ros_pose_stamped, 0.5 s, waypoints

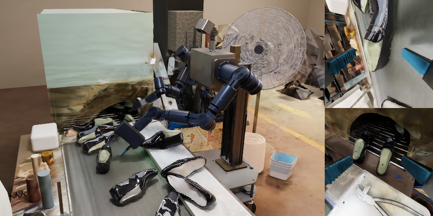R 454 -280 96, 43 -69 -58, -85 -53 0, 92. L 700 214 59, 70 -17 -69, -68 14 -72, 92. Camera 948 1678 836, -32 -88 -34, -94 34 0
right_pose: {position: {x: 0.4544, y: -0.2803, z: 0.0960}, orientation: {x: 0.778, y: -0.431, z: 0.399, w: 0.222}}
right_gripper: {position: 0.0920}
left_pose: {position: {x: 0.7004, y: 0.2138, z: 0.0588}, orientation: {x: -0.577, y: 0.717, z: -0.309, w: 0.241}}
left_gripper: {position: 0.0920}

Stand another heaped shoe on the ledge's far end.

right_pose: {position: {x: 0.4559, y: -0.2826, z: 0.0971}, orientation: {x: 0.775, y: -0.435, z: 0.401, w: 0.221}}
right_gripper: {position: 0.0917}
left_pose: {position: {x: 0.7235, y: 0.2083, z: 0.0351}, orientation: {x: -0.580, y: 0.716, z: -0.306, w: 0.240}}
left_gripper: {position: 0.0919}
